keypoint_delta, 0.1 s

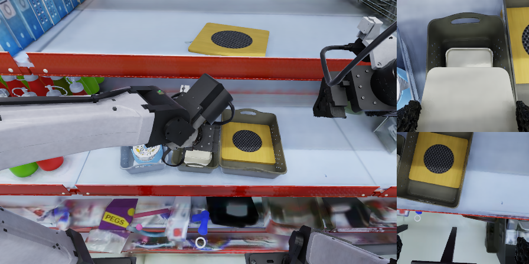R 262 239 282, -3 87 48, 100 1 5, 94. L -2 402 360, 10 77 63, 99 -1 -14, 80. Camera 548, 2 73 68, 100 -2 0

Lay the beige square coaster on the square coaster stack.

R500500500 L509541526495493509505490510
